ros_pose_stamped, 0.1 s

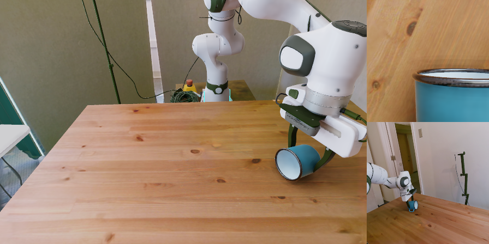R 669 138 48, 0 -1 -100, -94 -35 0, 81. Camera 1097 -179 480, -83 -1 -56, 2 100 -5
pose: {position: {x: 0.6687, y: 0.1381, z: 0.0485}, orientation: {x: 0.823, y: -0.568, z: 0.003, w: 0.004}}
gripper: {position: 0.0814}

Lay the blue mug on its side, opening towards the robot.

pose: {position: {x: 0.6311, y: 0.1165, z: 0.0710}, orientation: {x: 0.859, y: -0.511, z: 0.000, w: 0.002}}
gripper: {position: 0.0703}
